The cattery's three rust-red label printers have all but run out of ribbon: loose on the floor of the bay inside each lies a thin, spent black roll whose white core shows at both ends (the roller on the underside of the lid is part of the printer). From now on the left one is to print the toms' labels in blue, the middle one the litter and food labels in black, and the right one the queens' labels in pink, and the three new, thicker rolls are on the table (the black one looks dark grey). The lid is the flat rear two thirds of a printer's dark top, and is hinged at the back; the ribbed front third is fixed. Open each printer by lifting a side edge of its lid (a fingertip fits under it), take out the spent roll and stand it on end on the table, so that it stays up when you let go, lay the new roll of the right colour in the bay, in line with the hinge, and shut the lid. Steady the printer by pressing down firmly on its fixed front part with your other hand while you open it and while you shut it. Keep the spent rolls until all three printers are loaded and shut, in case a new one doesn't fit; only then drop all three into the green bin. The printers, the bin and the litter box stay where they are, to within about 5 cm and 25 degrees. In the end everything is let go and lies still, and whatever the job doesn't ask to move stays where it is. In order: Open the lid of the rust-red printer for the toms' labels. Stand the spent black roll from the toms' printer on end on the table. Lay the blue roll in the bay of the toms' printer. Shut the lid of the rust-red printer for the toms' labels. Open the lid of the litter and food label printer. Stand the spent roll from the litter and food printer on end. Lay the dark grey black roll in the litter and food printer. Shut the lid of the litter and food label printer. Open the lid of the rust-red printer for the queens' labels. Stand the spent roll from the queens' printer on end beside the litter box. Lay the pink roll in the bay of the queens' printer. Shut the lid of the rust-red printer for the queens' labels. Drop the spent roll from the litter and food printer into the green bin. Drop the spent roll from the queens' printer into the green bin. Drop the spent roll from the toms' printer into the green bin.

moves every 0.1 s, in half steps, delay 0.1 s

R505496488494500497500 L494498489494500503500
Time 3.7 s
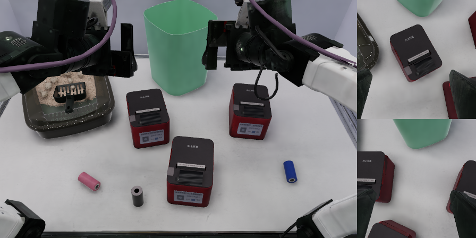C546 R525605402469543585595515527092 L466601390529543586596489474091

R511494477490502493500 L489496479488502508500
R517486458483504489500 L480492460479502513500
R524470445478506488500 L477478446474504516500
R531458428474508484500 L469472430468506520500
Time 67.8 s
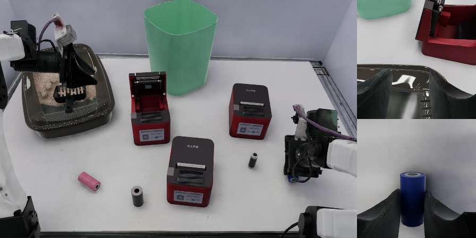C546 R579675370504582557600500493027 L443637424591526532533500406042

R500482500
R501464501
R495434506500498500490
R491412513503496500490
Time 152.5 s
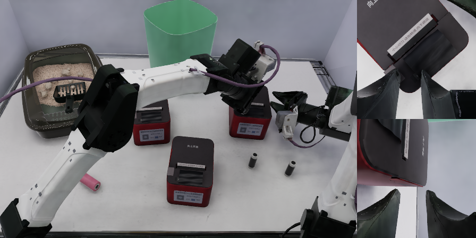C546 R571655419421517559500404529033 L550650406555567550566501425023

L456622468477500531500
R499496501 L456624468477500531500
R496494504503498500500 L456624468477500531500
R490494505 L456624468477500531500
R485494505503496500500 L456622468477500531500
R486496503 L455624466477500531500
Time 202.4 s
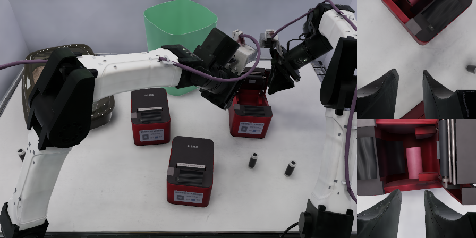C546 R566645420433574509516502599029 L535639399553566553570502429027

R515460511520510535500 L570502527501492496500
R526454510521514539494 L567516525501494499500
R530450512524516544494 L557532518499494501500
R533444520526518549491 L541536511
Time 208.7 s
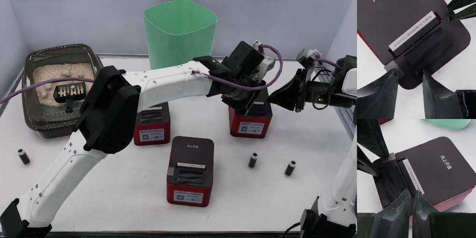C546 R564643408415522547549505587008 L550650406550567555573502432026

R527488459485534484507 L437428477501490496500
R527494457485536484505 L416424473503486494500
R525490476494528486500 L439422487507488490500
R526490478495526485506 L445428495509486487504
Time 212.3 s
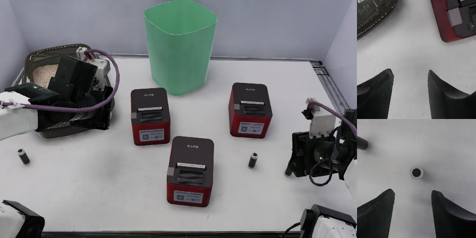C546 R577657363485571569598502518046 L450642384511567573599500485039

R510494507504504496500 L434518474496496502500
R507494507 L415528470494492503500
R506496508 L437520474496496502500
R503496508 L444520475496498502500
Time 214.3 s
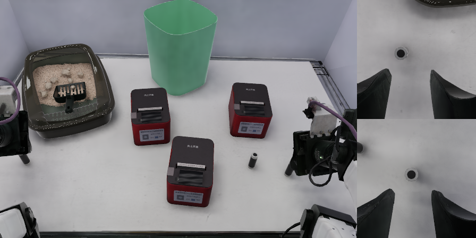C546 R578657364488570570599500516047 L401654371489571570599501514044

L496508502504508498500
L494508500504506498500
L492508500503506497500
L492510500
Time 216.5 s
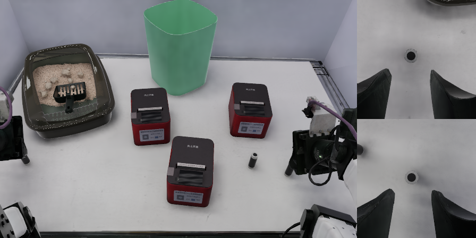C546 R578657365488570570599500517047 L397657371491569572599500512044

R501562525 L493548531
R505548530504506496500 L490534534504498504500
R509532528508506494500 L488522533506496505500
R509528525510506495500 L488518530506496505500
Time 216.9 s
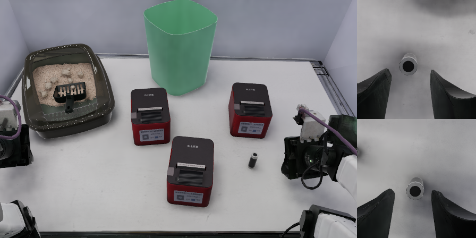C546 R576667367485572567598503519047 L397668373494572570599499511044

R509528519507506496500 L491518524504496504500
R505528515506506497500 L494520521503496503500
R506520508504504496500 L495512514
R506512500504504496500 L497504506
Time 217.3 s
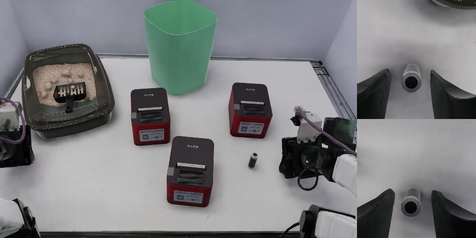C546 R576671370486572568598502518047 L396671376493570571599499510044

R508506497504506496460 L497498503500496503460
R507506496503504497460 L499498501500496503460
R505508494500504497466 L499498501499496501468
R505512491500504497483 L499498501499496501483
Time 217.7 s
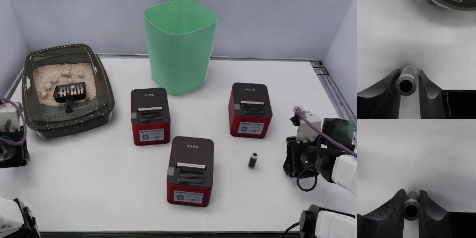C546 R576671371486570570598501518018 L396672376493570571599500511017

R504512493500504497483 L499498501499496501483
R504510493500504497483 L499498501499496501483
R503496491 L499484501
R504480490 L500468500
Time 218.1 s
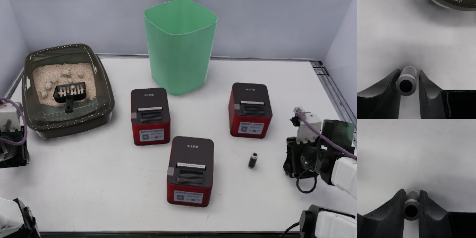C546 R576671371487569571598500518018 L396672376492570571599500511017

R502456489 L499444499
R500432492 L499424501
R500414500 L497414503
R500414497 L499420499
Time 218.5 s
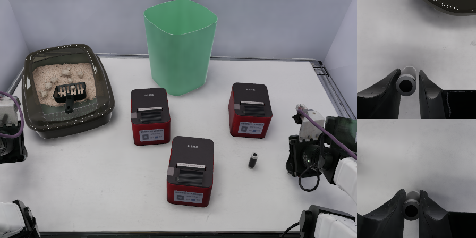C546 R577668370488570570599500517018 L396666376491569571599501512017

R497438489493500502490 L503444491494498497490
R495454485492498503490 L505460488493498496490
R497474486492498503490 L504478490493498496490
R498480490 L501482496496500496490
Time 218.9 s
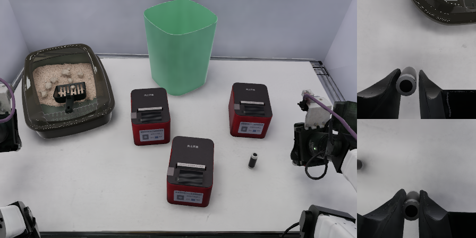C546 R577657370489570571599499516018 L396656376490569572599502513017

R498482496 L499486501
R499482501 L497484503
R499478504 L496482507
R500478506 L496482507
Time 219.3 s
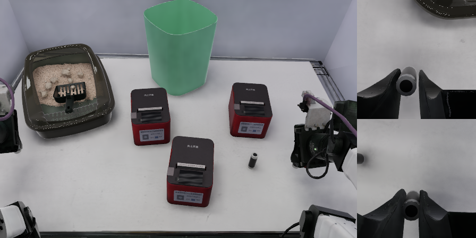C546 R577657368488572569599501516018 L397656375491571570599500513017

R500480506 L496484510
R499488504 L500492506
R497496500
hold
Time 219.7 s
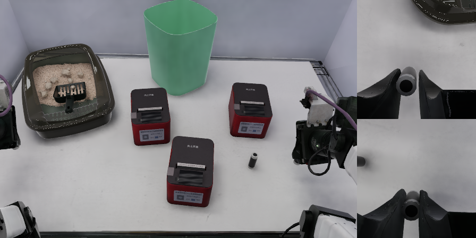C546 R577655369488571570599501516018 L396654376490570571599501513017

hold
hold
hold
hold
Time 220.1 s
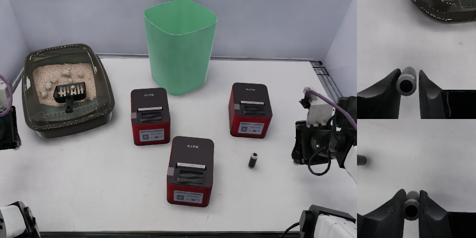C546 R577655369487571569598501517018 L397654376491570571599500512017

hold
R493486510
R487472520504500501490
R477450533507500501490
R472438542509500503490
R477452536503504503490
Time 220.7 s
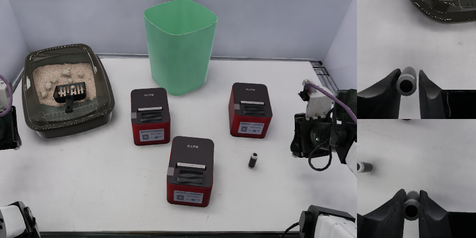C546 R574649373485568572598499520018 L397654376491570571599500512017

R477452536503506503490
R477450536503508503490
R472440542504508504490
R481454532504508504490
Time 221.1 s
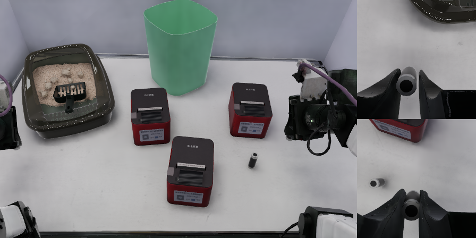C546 R569640379483565574597500523018 L397654376491570571599500512017

R481458535504508504490
R480456536504508504490
R469442548506506503490
R477452539506506503490
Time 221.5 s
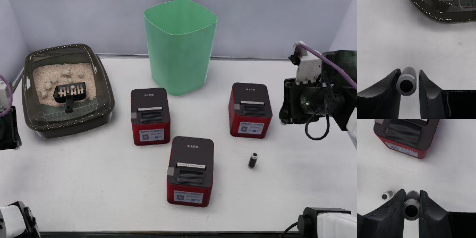C546 R565631385481563575597501524018 L397654376491570571599500512017

R477458539506506503490
R476460543507508504490
R467450556507506504490
R472458545507506504490
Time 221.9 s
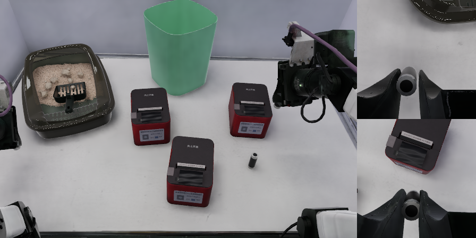C546 R560624391479560577597501525018 L397654376491570571599500512017

R473456549510506504490
R472456553513506504490
R461446568514504505490
R469456556514506505490
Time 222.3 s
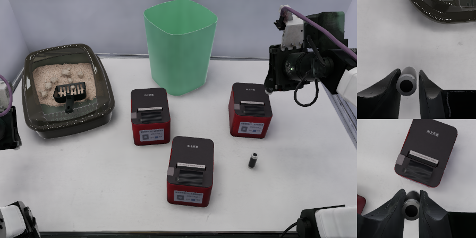C546 R555618398477558578596502527018 L397654376491570571599500512017

R468454561517506505490
R465452563517506505490
R456442577520504505490
R467452565519506506490
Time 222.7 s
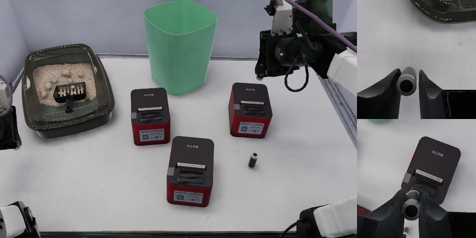C546 R549613405475555580596502529018 L397654376491570571599500512018

R465456563519506506490
R464454565519506506490
R453446579521504506490
R461454565519504506490
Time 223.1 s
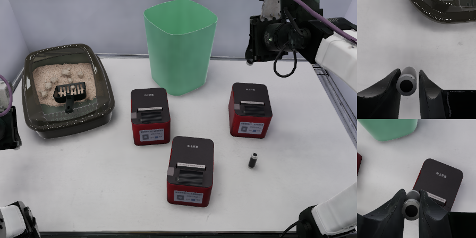C546 R544608414473551582595502530018 L397654376491570571599500512018

R463458564520504508490
R461456565520504508490
R450446580522504509490
R460454566520504508490
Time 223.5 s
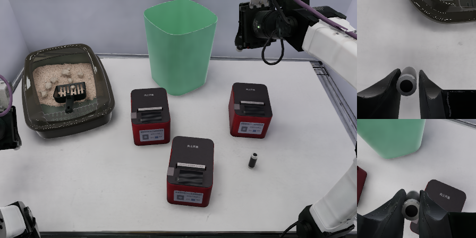C546 R538603423471546584595501532018 L397654376491570571599500512018

R458458565519504509490
R458462565519504509490
R449452578522504509490
R457462564520504508490
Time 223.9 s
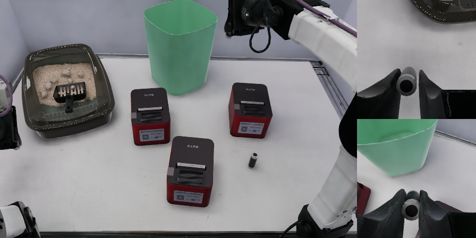C546 R532600430469541586594501534018 L397654376491570571599500512018

R457468564519504509490 L506490505
R457468567520504508490 L512482511503502500490
R448460582523502511490 L516474515
R456468565522502509490 L513476512
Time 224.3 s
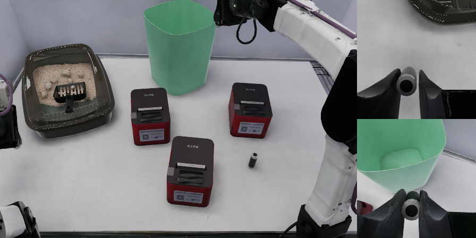C546 R525597441466535587593501536018 L397653377492569572599500511018

R454480564519502509490 L519468515503500500490
R451486564520502511490 L525460518504500498490
R443480578524502512490 L533450523504500498490
R454484561522502509490 L525458518
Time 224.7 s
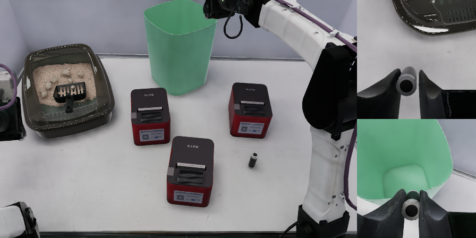C546 R518597451464529589593501537018 L401648381494567574600500508018

R455492557519502509490 L526452519504498498490
R458492557520502508490 L530448520504498498490
R450486568524502512490 L542436528506500497490
R458490554522502509490 L532448522
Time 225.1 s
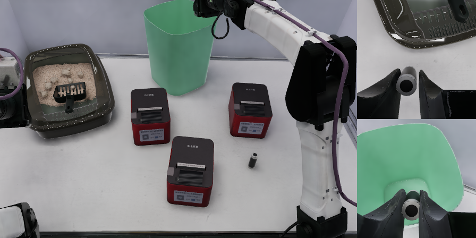C546 R512599460462524589592500539018 L406640386497564577600499505018

R463496545517502508490 L531452523504498496490
R467494538517502508490 L532458522503498497490
R466480542520502508490 L543450530503500497490
R471480534519502509490 L533458526
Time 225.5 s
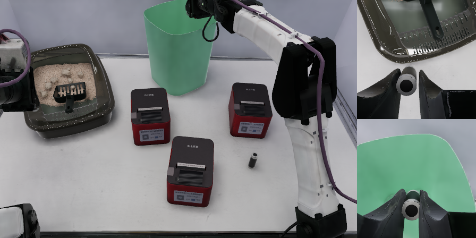C546 R507603467461520590592500540018 L412632391500559580600498502018

R474484525516502507490 L531456529506498497490
R479488519513502507490 L534460531506498497490
R479482519513502507490 L545452539507500498490
R481480518513502507490 L536458531507500498490
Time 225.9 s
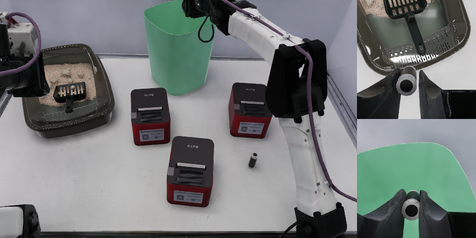C546 R505603470460517590591500540018 L419624397504556583600496498018

R483482512512502505490 L534456534508498500490
R486484506510502504490 L535456538510498498490
R486482503509502505490 L548448551513500498490
R486482503509502505490 L538456541513500498490
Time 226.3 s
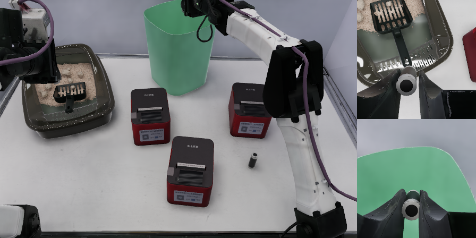C546 R504603471460516590591500540018 L426618402507553584600496494018

R486482503509504505490 L536454544515500498490
R489484503507504504490 L538452547515500498490
R494490503506504503490 L552444559518502498490
R502494504 L541452549517500497490
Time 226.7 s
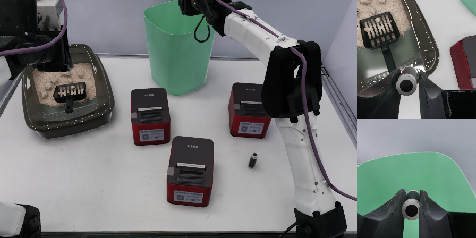C546 R502601471460512591591500541018 L433614409511549586599495490018

R507500504501504501530 L541454549518500498490
R507504504499502501530 L543454551520500496490
R506506503497500500528 L555446562523502496490
R503510500 L546454551520500496490
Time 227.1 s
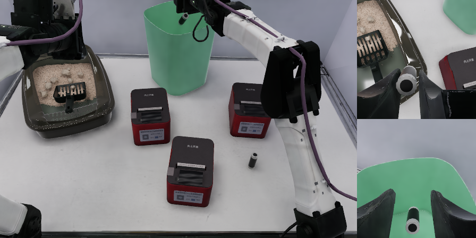C546 R502600472461509591592500539046 L441609416515544588599495486018

R500512497 L543452551520500496490
R497510497 L546450554520500496490
R499510499 L556444563523502496490
R499510499 L546454551520502496490
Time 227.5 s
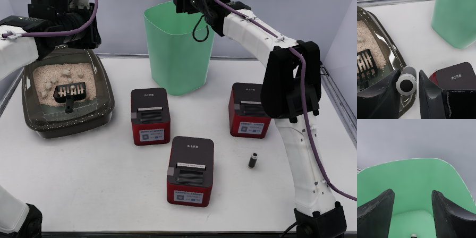C546 R502600472461509591592500539047 L448606422519539590598494482018

R501502490 L546456548520502496490
R504490481 L546454551520502496490
R508480477 L559444563524504495490
R508476477 L550452549521502495490
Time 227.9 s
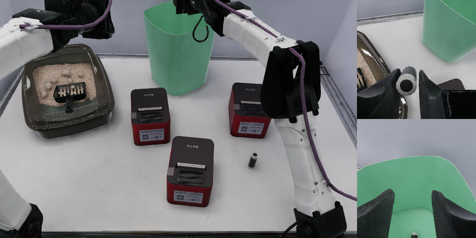C546 R502601472461511591592500539047 L458601431523532592597495477018

R514460461 L548460548520502496490
R521438446 L550460549520502496490
R529420431503500500500 L562452563524504495490
R525412441 L550460549520504496490
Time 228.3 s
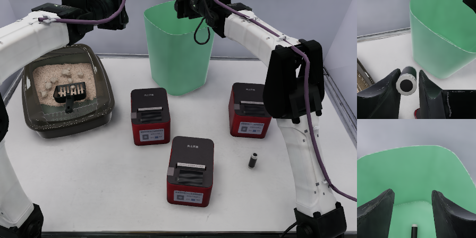C546 R503604470461515591592500539047 L465599438527526593596494473018

R532424431503500500500 L550468549520504496490
R537452422494498497500 L551470551521504498490
R545480408487498493500 L563464561525506496490
R537480425488498495500 L554470548521504498490
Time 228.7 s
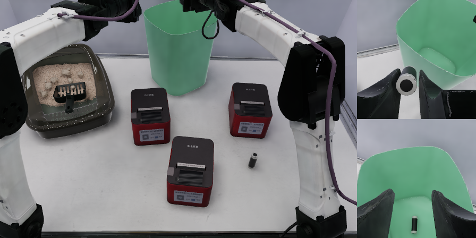C546 R507595460461516591592500539047 L474596447531519593595494469018

R541484424491500495500 L555480546521506498490
R544492421488500495500 L554482548523506496490
R552514409484500493500 L566478559525506496490
R543504428488500495500 L554482545521506498490
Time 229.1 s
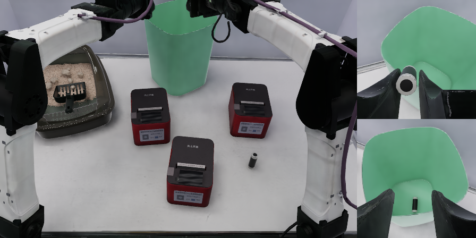C546 R512595449461523589592500540047 L483597455535512593594495466018

R544504429491500495500 L555490541521508498490
R546512428491500495500 L554490539521508498490
R551532416486500492500 L561486549525508496490
R544522432490500493500 L551486536521508498490
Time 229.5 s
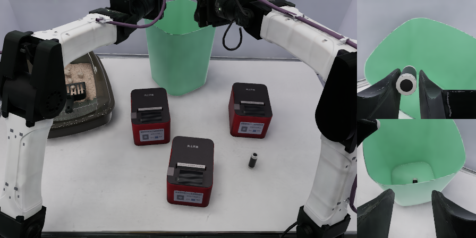C546 R516597441462528588592500540047 L489600462538507592593497463018

R543516433491500495500 L549492527518508498490
R543524431491500495500 L543490521515508498490
R548542419486500492500 L543478527520506496490
R539532435490500493500 L535480519517506497490
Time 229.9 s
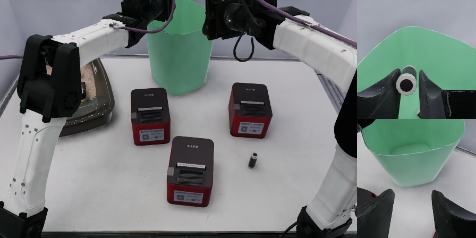C546 R522602430463536586592501539047 L497602469541500591591498459018

R539530435490500493500 L530486512513504498490
R540536434490500493500 L524488506508504500490
R547552421486500492500 L523480508511504500490
R540540436490498493500 L519480504511502500490
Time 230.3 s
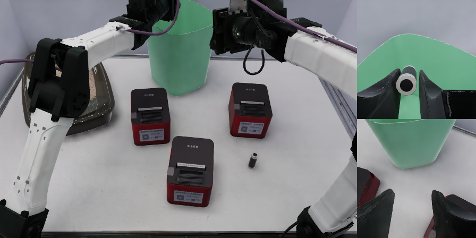C546 R527608421464542584592501539047 L500603472543497590590499457018

R537538436490498493500 L516486501508502500490
R537542436490498493500 L513488498506502500490
R543560425487498491500 L511486497
R537548436488498492500 L511486497
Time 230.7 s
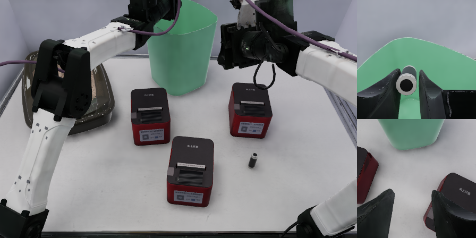C546 R531613412465547581592502538047 L501603473543495590590499457018

R536546438490498490500 L511484497
R536550438490498490500 L508486497
R541566426485498489500 L507490498
R537556439488498492500
